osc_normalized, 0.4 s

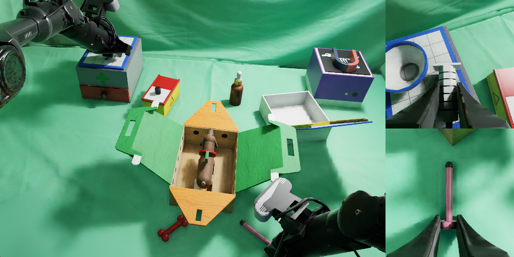R 174 -122 17, 27 33 -90, 78 -63 1, 18. L 589 265 132, 66 -24 -71, -34 -94 0, 20. Camera -130 16 575, 72 5 -69, 10 -99 4

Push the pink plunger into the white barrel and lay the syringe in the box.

[0.007, -0.002, 0.000, -0.002, -0.011, -0.003, 1.00, -0.322, -0.319, 0.191, 0.421, -0.206, -0.282, 1.00]
